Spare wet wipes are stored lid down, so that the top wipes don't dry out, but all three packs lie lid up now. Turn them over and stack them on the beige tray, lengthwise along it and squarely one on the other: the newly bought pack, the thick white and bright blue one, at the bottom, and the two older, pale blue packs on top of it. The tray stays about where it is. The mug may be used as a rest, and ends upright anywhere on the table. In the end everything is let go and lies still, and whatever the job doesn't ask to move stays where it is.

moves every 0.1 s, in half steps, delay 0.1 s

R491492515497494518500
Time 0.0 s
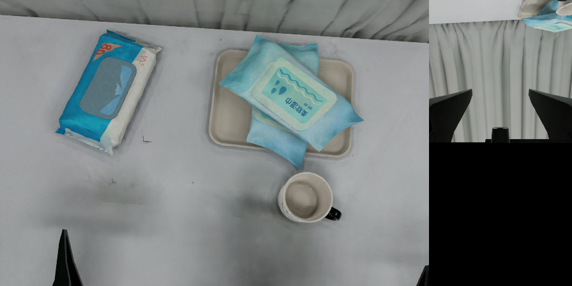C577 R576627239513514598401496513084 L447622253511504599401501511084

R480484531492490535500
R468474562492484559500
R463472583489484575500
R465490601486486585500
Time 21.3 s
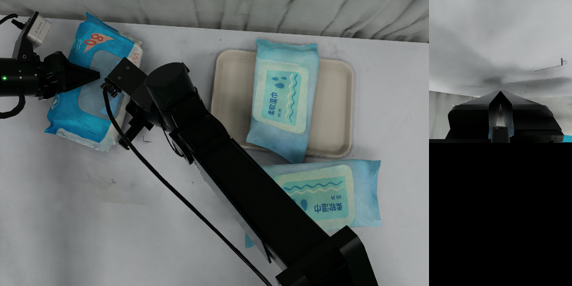C577 R464677313440564547438500421000 L451660316577560523436576515047

L504498500500500498460
L504498500
L504498500
R520484493 L504498500
R537466488 L504498500
R566428494496502504514 L494470502
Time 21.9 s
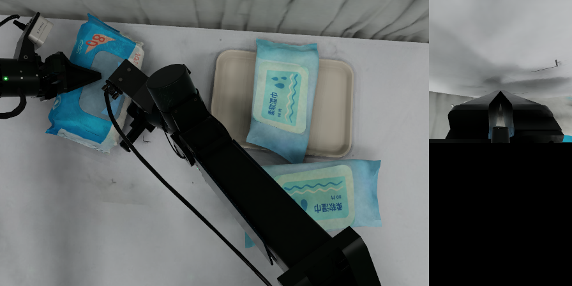C577 R464677312440565546438499421000 L452660315577559522437576514047

R589398506497504510510 L480448505
R609384517489508517518 L490422503529506512490
R623398518479512519510 L506410500555512520490
R647446506459520523521 L522424503588520534490
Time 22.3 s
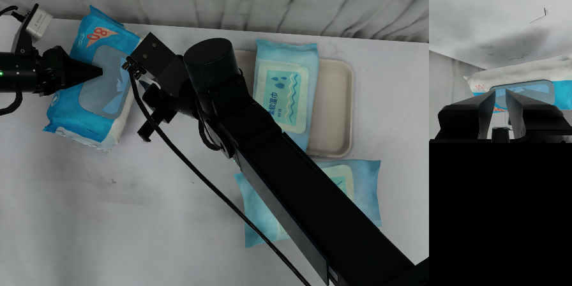C577 R473654311432557545441493419014 L455652314579557521439578517047

R656472496450522529516 L533446510611524545490
R660486492439526546527 L537470516618524558490
R660490490432530561519 L536472524621520566490
R651500486422528571524 L534468532619516568490
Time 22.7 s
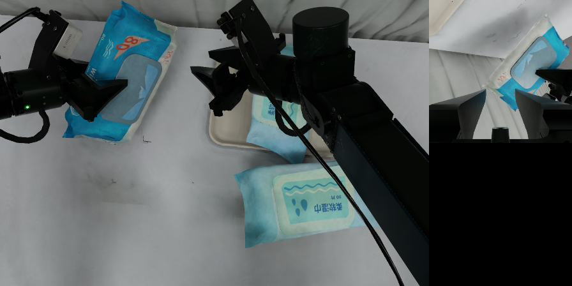C577 R500638311419545538443454432047 L468642308574554541436535568047

R639502487417524578515 L532464536619514568490
R619506488419518571518 L535462540617506569490
R604508491422512565511 L537458540617500569490
R578520495437508548510 L539450542619494568490
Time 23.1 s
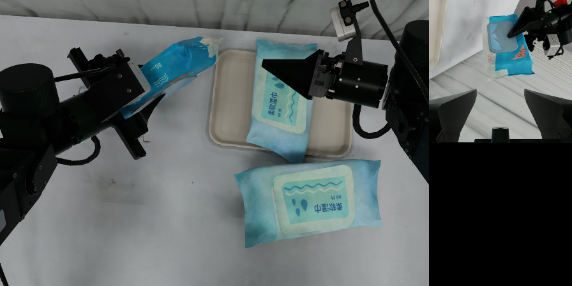C577 R520633308407521532468413463070 L480642306566548558448474581047

R562528498446506534505 L537444544621488568490
R552526503456506527506 L535442546616480565490
R552528505458506525500 L531442542612474563490
R543530509469508514500 L517440539597470550490
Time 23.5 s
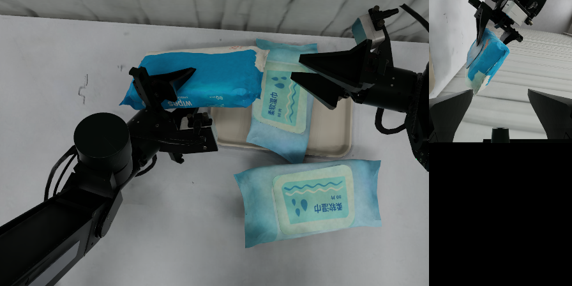C577 R530632305403501524496401491082 L498643306557526578482412544047

R529528512478510505500 L502438536583466539490
R521526513484512501500 L476438536555468518490
R519530515486514499500 L460438537536470504490
R519530515486514499500 L452440535526472494490
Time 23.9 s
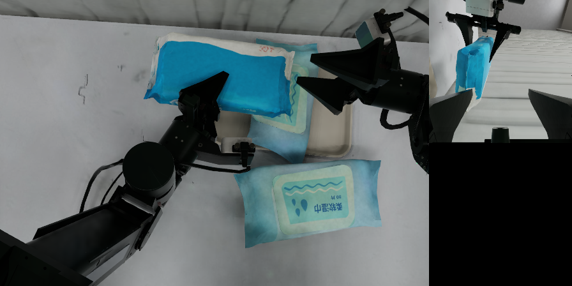C577 R532631304403498523501400497083 L506642307552511584504401511047

R519532515486514499500 L452446533522472493490
R517524513490510499500 L454450531520474493490
R513516509494506498500 L454452531518474493490
R504508504 L460458527516478493490
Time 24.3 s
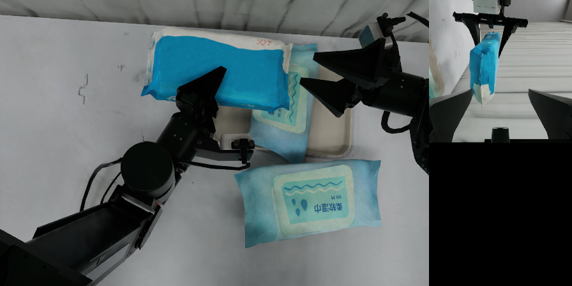C577 R534635306404500527500400502083 L504640308549507587503400506047

L471470518512484495490
L485480509506490498490
L494490504504494498490
L498496502
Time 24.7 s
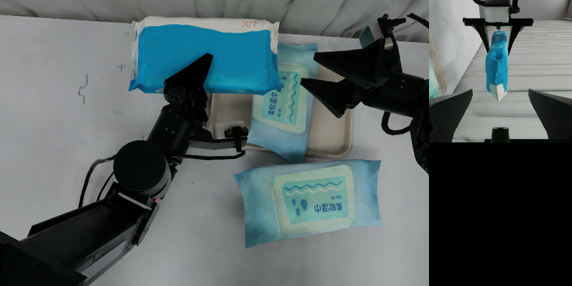C577 R534635306404501528500400503083 L500636311543501590500400501047

hold
hold
hold
hold
hold
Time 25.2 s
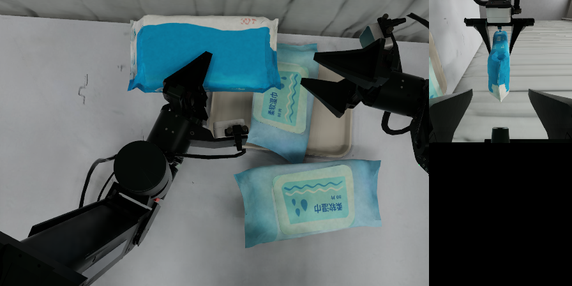C577 R534635306404501528500400502083 L500635311542500591500400500047

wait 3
R478502503500502502500
R456504507502502504500
R423504511
R405502514
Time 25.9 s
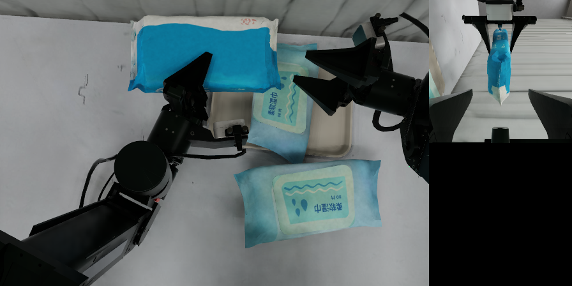C577 R529636307404500529501400501083 L500635311542500591500400500047

R411496520500500502495
R427494521500502502495
R449496519500502502482
R459496515500502500484
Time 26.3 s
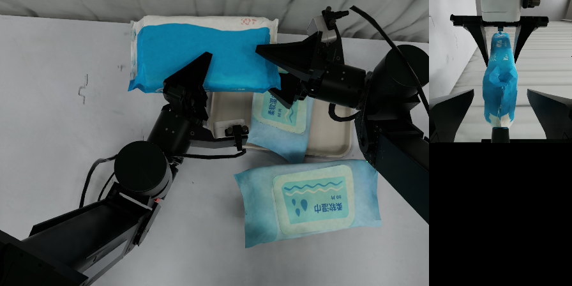C577 R515636310404499528501400501079 L500635311542500591500400500047

R476498508498502500460
R488498503498500500460
R498500500498500500460
R498500500500500500460
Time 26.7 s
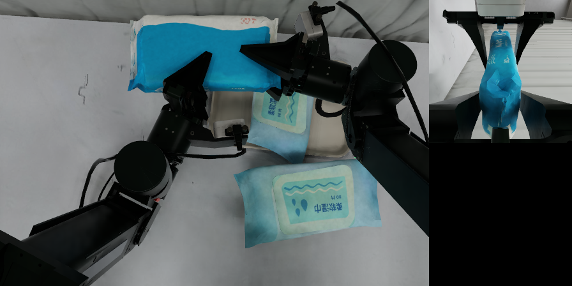C577 R510636312404499529501400501046 L500635311542500591500400500047

R498500498500500500460
R498500498500500500460
L498502498498502502514
L498502496498502502506
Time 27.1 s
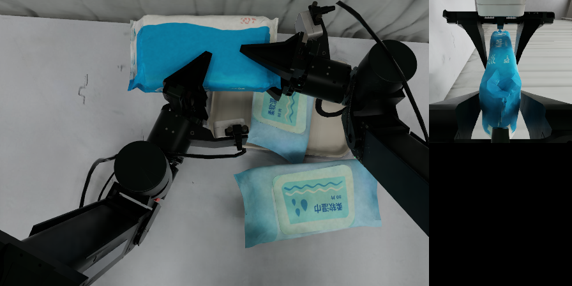C577 R510636312404499529501400501046 L500635311542500591500400500047

L495502490498500502521
R498496500 L491506483496500502513
R500496502 L486510469492500505524
R502494504 L481516457488500505516
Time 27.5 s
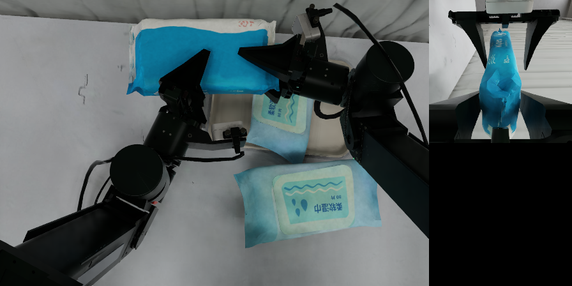C577 R509637311404499528501400502046 L499633310542499591499400499067

R534490504504504496490 L464522440481506509509
R564484500503504490490 L447530427475514514500
R602478493503506482490 L461536448456520497500
R632476491504506476490 L482540477437520480500
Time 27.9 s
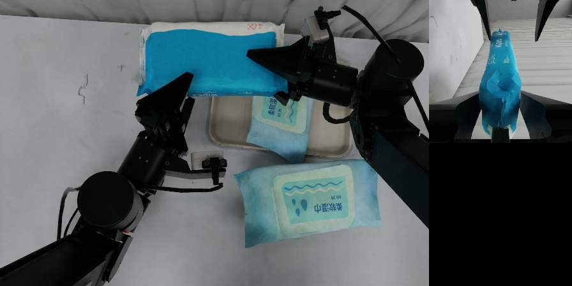C577 R516638311405504531497400505046 L493630299547504588501400505083

R633476483506502476490 L514560493413514450500
R621478474505496478490 L524566500399502430500
R606478465505492482490 L528564504392490419500
R608478463503490484490 L526562506390484417500
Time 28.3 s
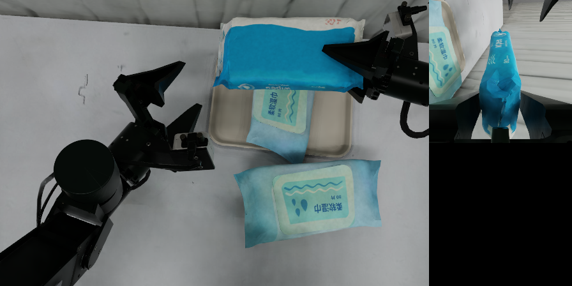C577 R541638313410521539481402507046 L494630300557519580476410538083

R614486464503492484490 L526562506388478417500
R618500462501494486490 L528562506386476419500
R611522457497496490490 L532560504385476425500
R608526459497496492490 L536562502381476432500
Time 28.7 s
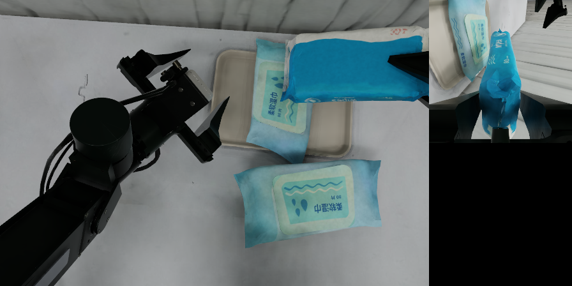C577 R565640309416537540462408507046 L500633305563531571436468570083

R580512469500496498490 L546572501376480440500
R555500476502496504490 L554582498372482444500
R513482487505496512490 L562594492371486456500
R488470493505496518490 L563596490372488466500
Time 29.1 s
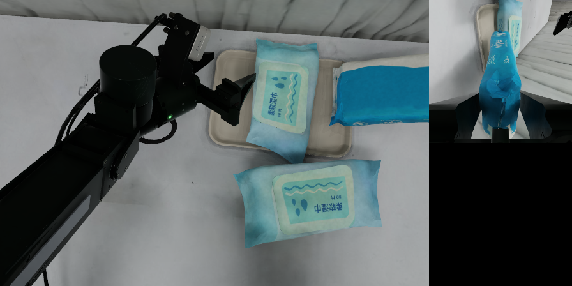C577 R587650303423551538449415511046 L511639311573545551432550554083

R478466497503498520490 L551584485393490481500
R478464499503498520490 L535574478413492492500
R480464501503500520490 L514554475446496500500
R480466501503500520490 L500542474468498502500
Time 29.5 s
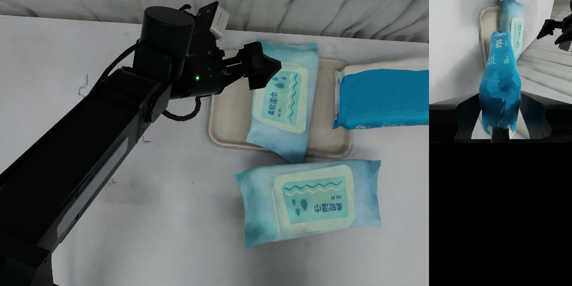C577 R587650302423551538448415510046 L521648313579555528440578516083

R480468501505500520490 L492534476482500505500
R484470503505500518490 L493530480486502505500
R488476503505500512490 L493532480486502505500
R494482502505500508490 L493530478486502505500
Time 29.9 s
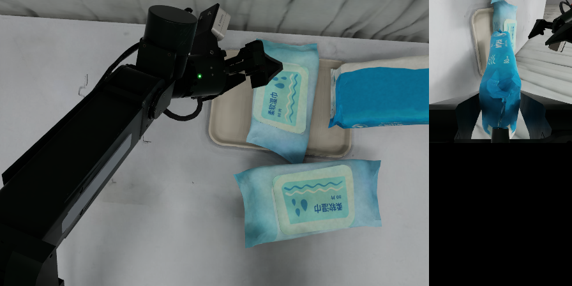C577 R585648302420547537453412510046 L521649313579556527440579511083

R498490502 L493524484490502505500
R500492502 L495516490494502502500
R500494500 L498510494
L498504498
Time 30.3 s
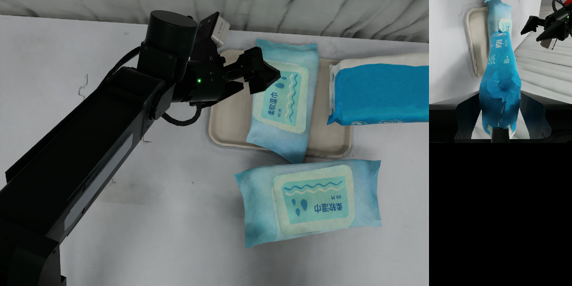C577 R585646303419544538456411509046 L521652311578558523439579508083

hold
hold
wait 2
R500520500500502498490 L504524500501500508500
R498542500 L506548502501500514500
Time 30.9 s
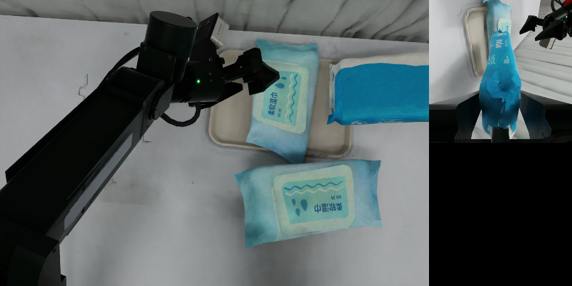C577 R584646302419544538456411508046 L520653310578559522438578508083

R494552502 L514564503501498514500
R488552503 L520564505503498508500
R480540505 L531544510
R474528506 L537528512
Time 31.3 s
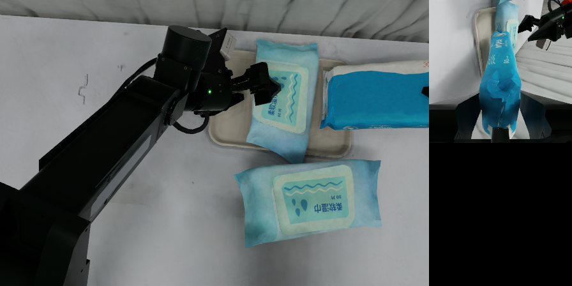C577 R583654302419544539456411509046 L523665310574564521433574507083

R482512505 L541506509
R492504505 L536498506
R500504504 L520480505499498490500
R500504502 L512458505501500480500
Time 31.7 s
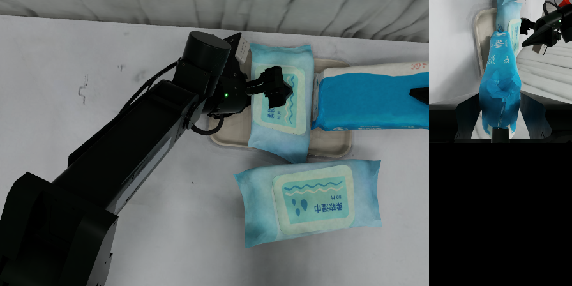C577 R580656302419544539456411509046 L528668310573565522433574506083

R500504502 L512444503500502472500
R500504502 L514432503502502470500
R500504502 L522428503504504470500
R498504500 L528430502504504472500
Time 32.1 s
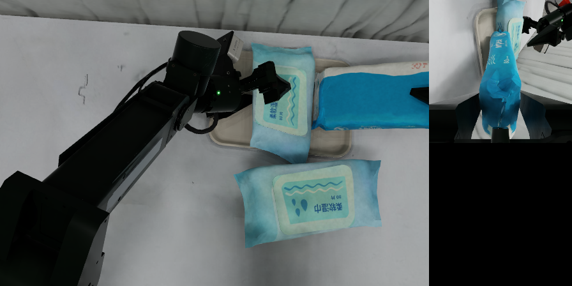C577 R580656303419544539456411509046 L527666310578559522439579502083

R498504500 L528442500507506478500
R496502498 L524452498507506484500
R496500498 L522460499507506488500
R496500498 L520462499507506489500
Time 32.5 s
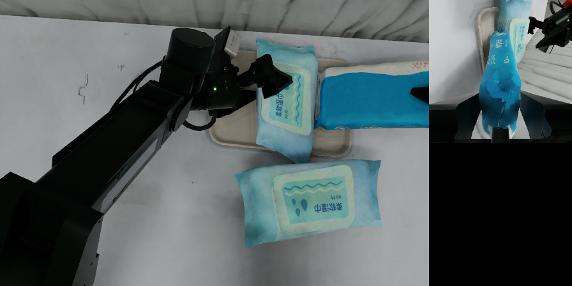C577 R581656303420545539454412509046 L528661311582553523446584501083

R496500498 L520462499507506489500
R496500498 L520464499507506489500
R496500498 L518470499507506491500
R496500498 L512482497504506496500
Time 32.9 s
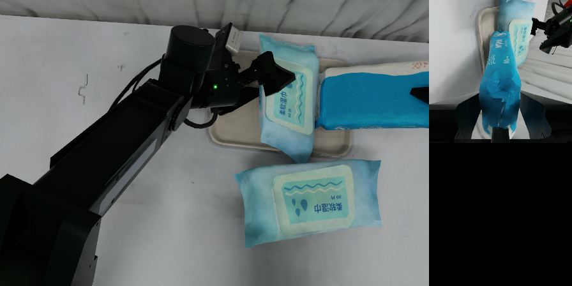C577 R581657303420546539454412509046 L528659312583550523448585502083

R496498500 L508492497
R496498500 L504498498
R496496500
R496496500
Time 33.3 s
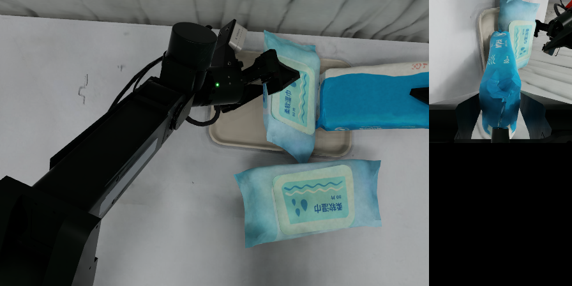C577 R581657303420546539454412509046 L530656312585548522450586505083

R496496500
R496498500
R496496500 L512512497500500502485
R496496500 L524522494500500504485
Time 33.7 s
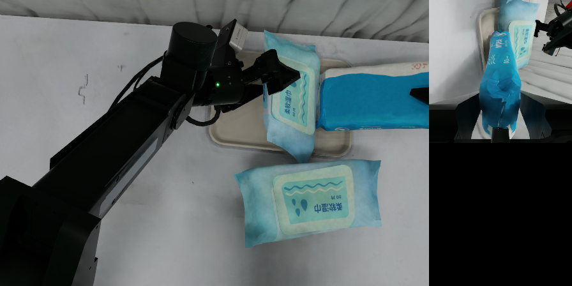C577 R581657303420546539454412509046 L530656312585548522450586505081

R496496500 L532530494500500502478
R496496500 L532534496500498502486
R498498500 L516522501498498500483
L506510504500496500490
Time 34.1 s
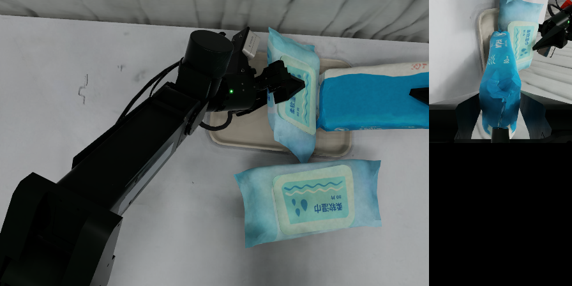C577 R581657303420546539454412509046 L535660310585549521449586506059

L500502504500496500494
L500500504
L500500504
L500500504
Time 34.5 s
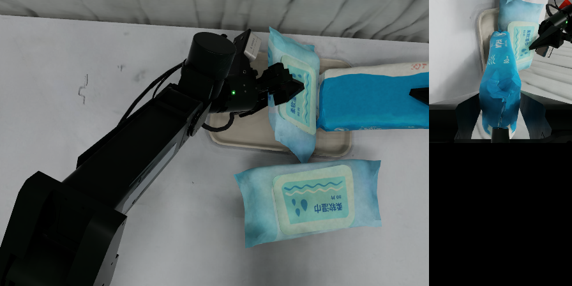C577 R581657303420546539454412509046 L535662310584550521448586505051

L500500504502498500460
L500500504502498500460
L502496500502502498461
L504496498500502498467
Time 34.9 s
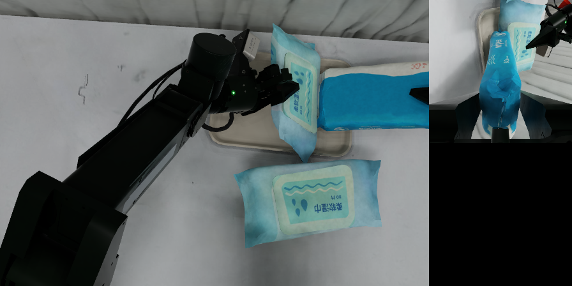C577 R581657303420545539454412509046 L535662311583550523448585504033

L504496498500502498467
L504496498500502498468
L504496498
L504496498
L504496498
R508496499 L504496498
R518492497 L502496498
R516492497 L487480511
